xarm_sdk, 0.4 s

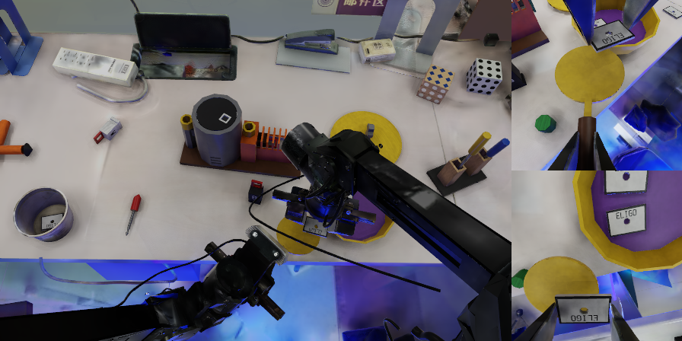R 273 -114 107, 0 0 -100, -28 -96 0, 43. L 214 -27 78, 57 -57 -59, -71 -70 0, 16. Camera -11 8 840, 47 -2 -88, -2 -100 1
right.set_servo_cartesian([273.4, -114.5, 106.6, -179.8, 0.0, -16.3])
right.set_gripper_position(416)
left.set_servo_cartesian([214.0, -26.6, 77.7, 180.0, -53.5, -45.2])
left.set_gripper_position(153)

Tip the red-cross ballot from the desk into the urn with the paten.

right.set_servo_cartesian([274.2, -101.3, 109.9, -180.3, 0.1, -16.0])
right.set_gripper_position(355)
left.set_servo_cartesian([214.6, -35.7, 82.1, 179.9, -54.7, -42.2])
left.set_gripper_position(0)
